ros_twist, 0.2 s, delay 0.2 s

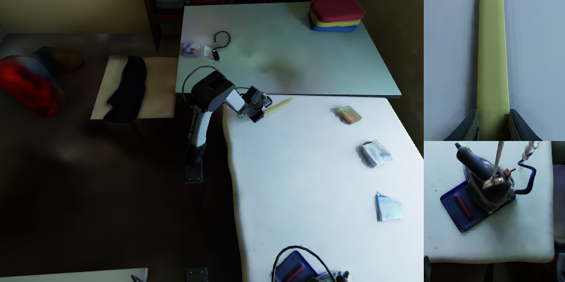R 274 -306 319, 49 2 -87, 2 -100 -1, 98. L 350 512 19, 61 30 -73, 46 -89 2, 25. Camera 55 -208 967, 3 52 -85, 100 -6 0

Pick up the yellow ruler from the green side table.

right_twist: {linear: {x: 0.000, y: 0.000, z: 0.000}, angular: {x: 0.00, y: 0.00, z: 0.00}}
right_gripper: {position: 0.098}
left_twist: {linear: {x: 0.037, y: -0.056, z: -0.020}, angular: {x: -0.02, y: 0.03, z: -0.14}}
left_gripper: {position: 0.000}
